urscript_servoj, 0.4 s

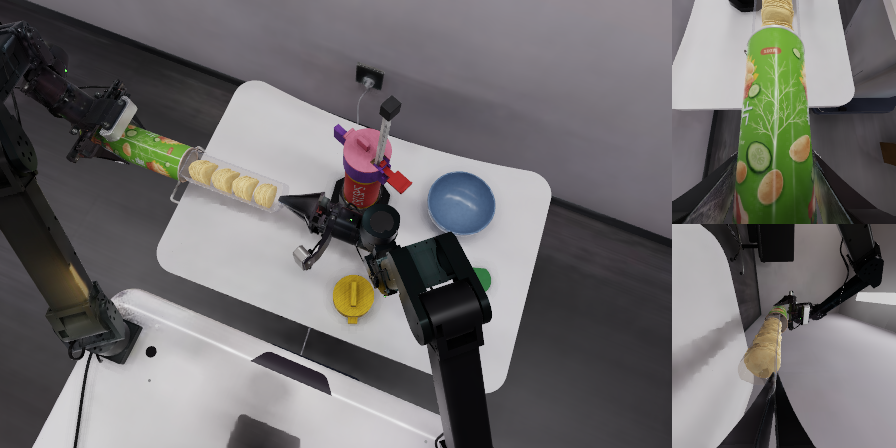R joints 40 140 61 79 -49 -92, 321 116 122, 4 100 1, 1 -1 100, 2. L joints 36 128 100 -84 29 134, 328 437 111, -2 -59 -80, -100 3 1, 68. Camera 75 -68 912, 28 10 -95, 34 -94 0
servoj([0.6983, 2.4383, 1.0636, 1.3768, -0.8532, -1.6003]) # right
rq_move(250) # right
servoj([0.6346, 2.2383, 1.7515, -1.4590, 0.5136, 2.3370]) # left
rq_move(57) # left

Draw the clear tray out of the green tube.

servoj([0.6757, 2.3972, 1.0275, 1.3560, -0.8850, -1.6220]) # right
rq_move(255) # right
servoj([0.6511, 2.2735, 1.7965, -1.4959, 0.5120, 2.3684]) # left
rq_move(177) # left
